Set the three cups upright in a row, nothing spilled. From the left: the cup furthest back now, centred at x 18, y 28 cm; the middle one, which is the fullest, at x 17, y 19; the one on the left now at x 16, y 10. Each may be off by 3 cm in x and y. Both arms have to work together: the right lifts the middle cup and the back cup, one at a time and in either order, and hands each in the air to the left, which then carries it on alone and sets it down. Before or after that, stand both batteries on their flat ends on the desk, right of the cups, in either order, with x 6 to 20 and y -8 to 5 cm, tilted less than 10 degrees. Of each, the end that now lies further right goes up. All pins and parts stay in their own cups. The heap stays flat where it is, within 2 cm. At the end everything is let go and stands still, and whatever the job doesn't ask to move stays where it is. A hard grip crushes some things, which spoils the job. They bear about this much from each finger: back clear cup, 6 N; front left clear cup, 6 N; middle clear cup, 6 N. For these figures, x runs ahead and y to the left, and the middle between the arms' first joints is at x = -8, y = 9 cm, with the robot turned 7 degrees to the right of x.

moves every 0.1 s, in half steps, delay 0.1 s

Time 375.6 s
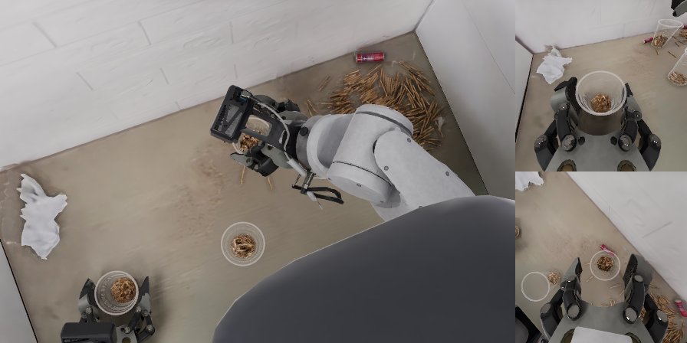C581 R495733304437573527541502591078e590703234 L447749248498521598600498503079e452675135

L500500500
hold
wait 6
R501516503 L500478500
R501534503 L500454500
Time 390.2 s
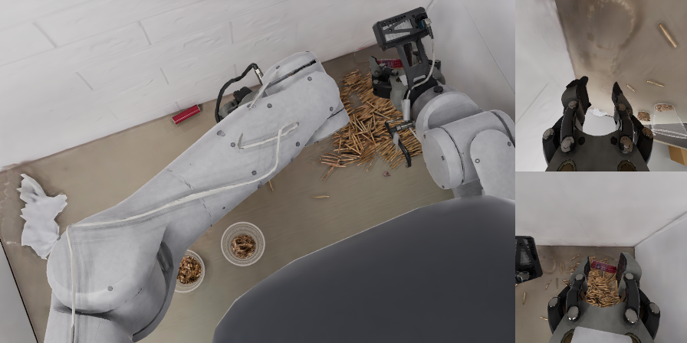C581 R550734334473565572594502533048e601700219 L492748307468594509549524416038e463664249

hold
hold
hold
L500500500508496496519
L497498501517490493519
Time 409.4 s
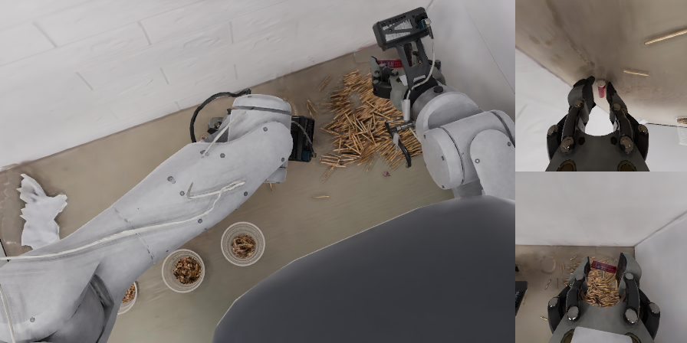C581 R550734334474565572594502533048e601700219 L484754303478596518492517402018e445670241

L499502502500500500494e498484512
L499500502500500500494e496484511
L499498502502502501491
L499498502502500501492
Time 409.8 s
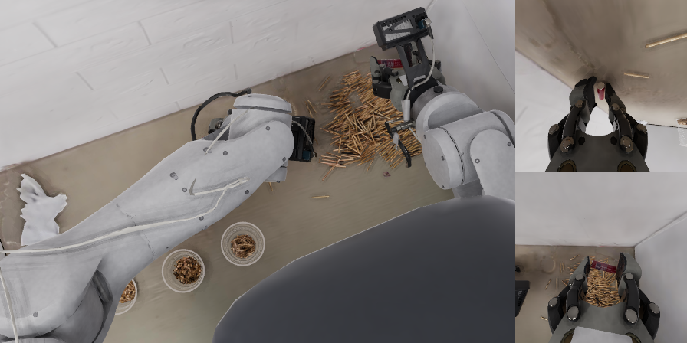C581 R550734334474565572594502533048e601700219 L485755303478596519491517402013e445669242

L499498502500500500493
L497500501500500500495
L499500502500500500504
L499484497
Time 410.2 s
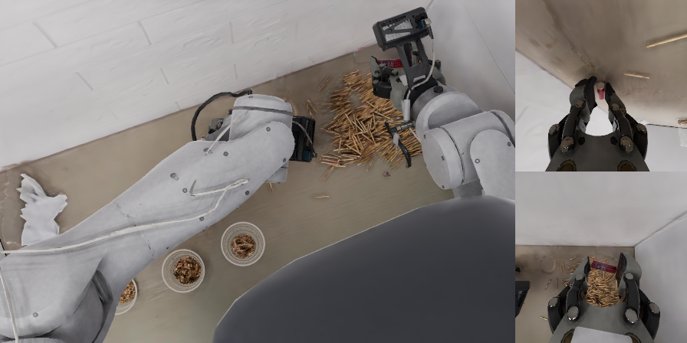C581 R550734334474565572594502533048e601700219 L485755303479596519491517402013e445668242

L499468496
L499464497
L499466497e482466515
L498480499e489470515
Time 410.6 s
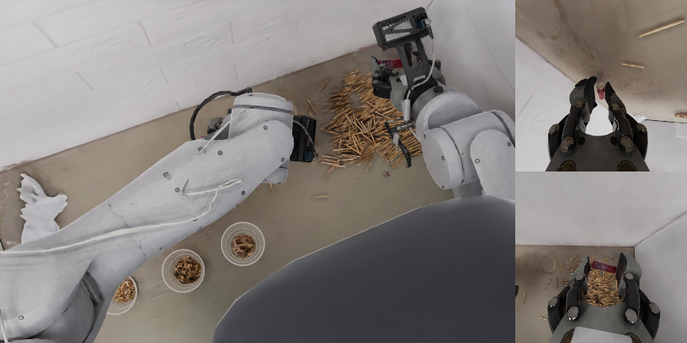C581 R550734334474565572594502533048e601700219 L485749302479596518492517402013e443666243

L496492505
hold
hold
hold
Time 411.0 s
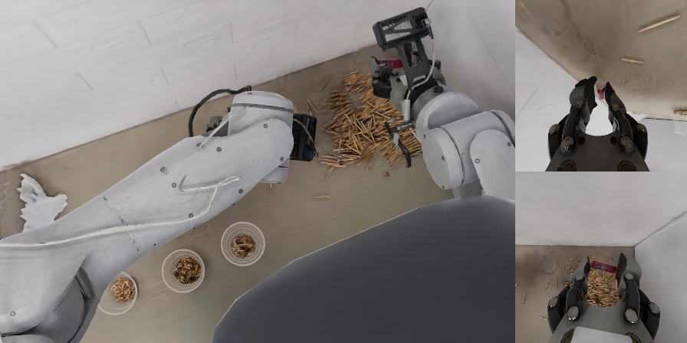C581 R550734334474565572594502533048e601700219 L484748302479596519491517402013e440664243

L508500496505498491500
L515498492509496484500
L523496480515492475500
L534496475518488470500
L535496470516486470500e458512463
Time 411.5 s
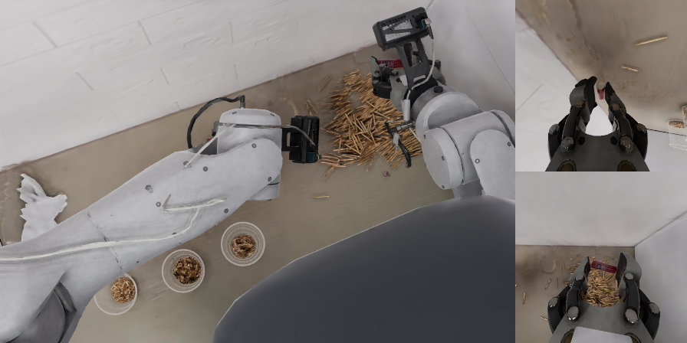C581 R550734334474565572594502533048e601700219 L489747300493595529501529404013e435666239

L539496466516484470500e464514463
L539496465516482472500
L543498460513482473500
L544496462513480473500
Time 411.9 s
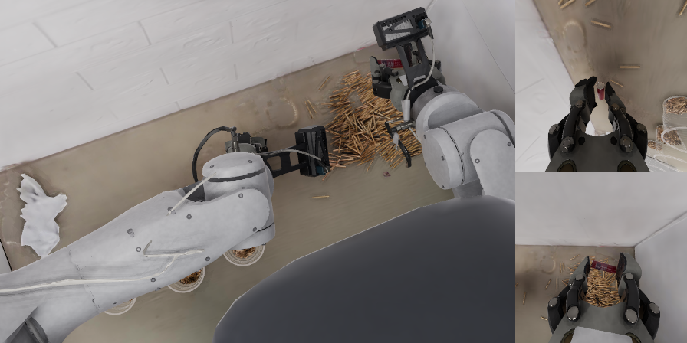C581 R550734334474565572594502533048e601700219 L497746294507591541522539410013e428670230

L544496462512480470500
L547496461510480470500
L546496463510480470500
L549496466511482468500
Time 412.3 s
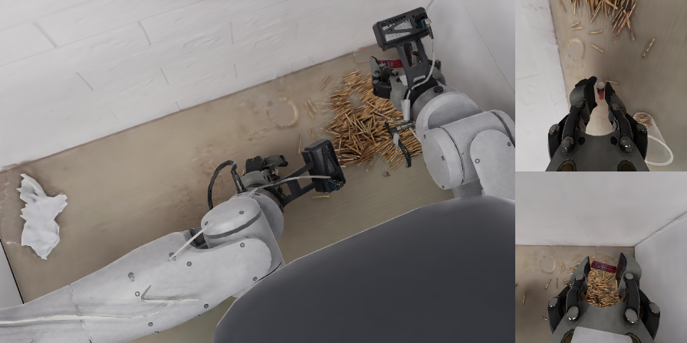C581 R550734334474565572594502533048e601700219 L506745287519583552544540420013e427676222

L547498467509484467500
L544498470505486466500
L543496472505488466500e504532442
L542496476506490464500e504528442
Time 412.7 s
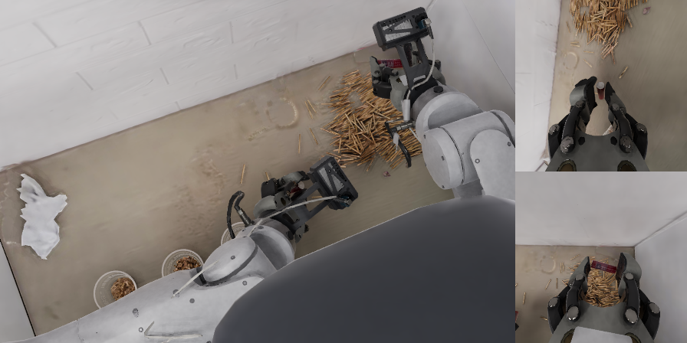C581 R550734334474565572594502533048e601700219 L516744282533573560561532428013e427681212

L542498476504492461500
L534500480502496463500
L530502480502498463500
L528500480504500463500
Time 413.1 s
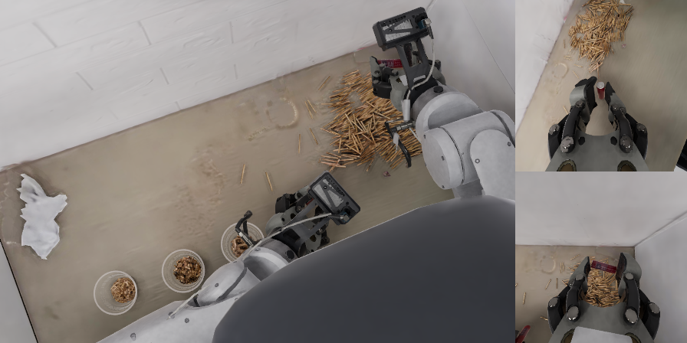C581 R550734334474565572594502533048e601700219 L525743278551558564570515430013e427685203

L529502476506500464500
L527502471508502465500
L527504465509504467500
L524506460514504471500
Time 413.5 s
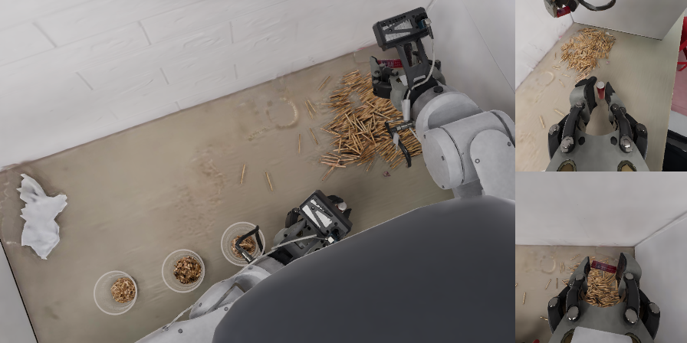C581 R550734334474565572594502533048e601700219 L532742273565538566571501429013e429687195

L524506453518504472500e522518459
L519526462509504484500e525518468
L509542480503502492500
L503530497
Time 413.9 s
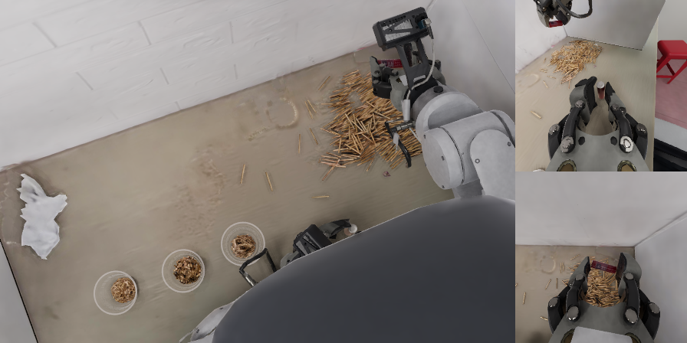C581 R550734334474565572594502533048e601700219 L535746267571522567569498427013e432690190

L501522498
L503508499
L503502499
L504500499
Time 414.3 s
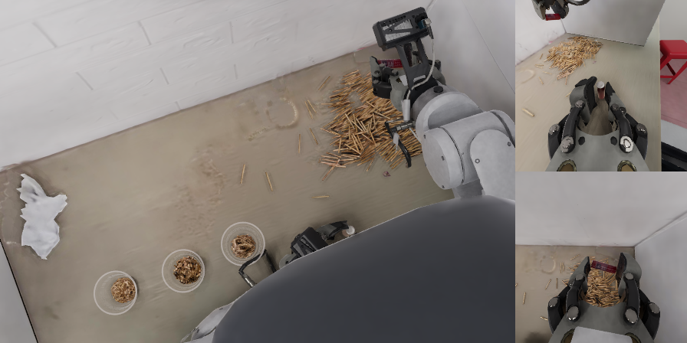C581 R550734334474565572594502533048e601700219 L535749267571522567569498427013e434691190

hold
hold
hold
hold
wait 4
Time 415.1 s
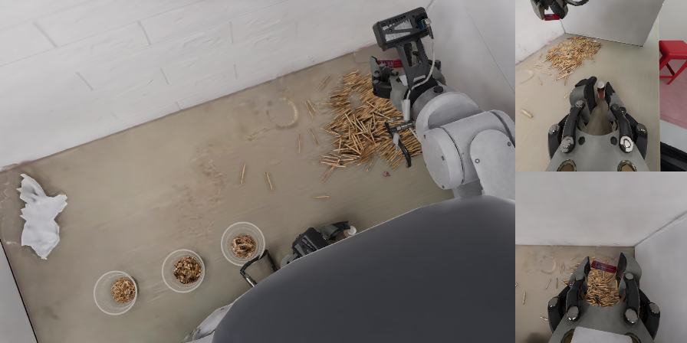C581 R550734334474565572594502533048e600700219 L535749266571522567569498427013e434691190

R477506486499498497500 L500498500500498500519
R453510470497496495500 L500500500500498500519
R420514450496492494500 L500498500500500500513
R404514441494490492500
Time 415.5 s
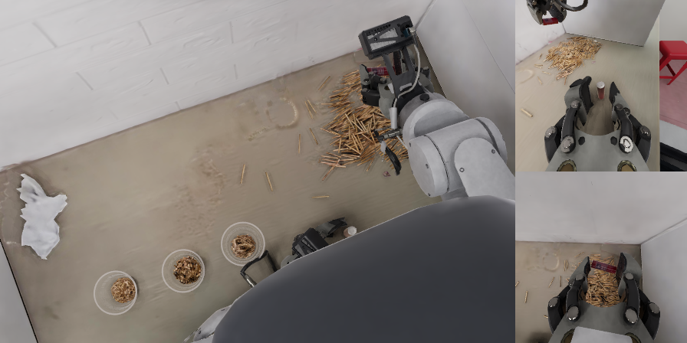C581 R542736329475567570594498535048e598701218 L535749266571522567569498428030e433691189

R394516439492488491500 L487486489
R392518443492488493500 L472472478
R390522451492490493500 L446456473499496502500
R387524458494490492500 L429446474499492504500
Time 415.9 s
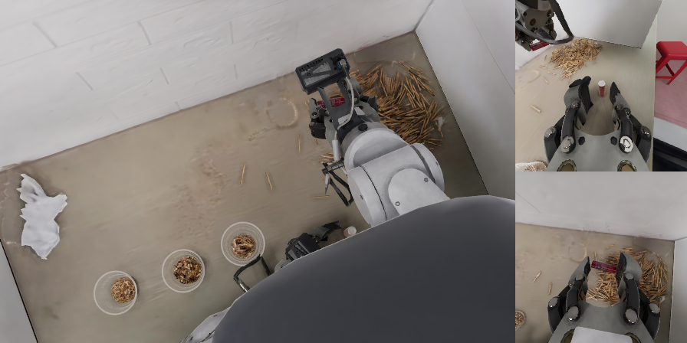C581 R522740317476572565591493542048e589702219 L530743263570522567569498428030e427687186

R382524467494488492500 L412444479497488503500
R383526472492488493500 L403444480497486501500
R389526478494490494500 L395456480497484501500
R395526480494492492500 L393464479497484501500e451428444
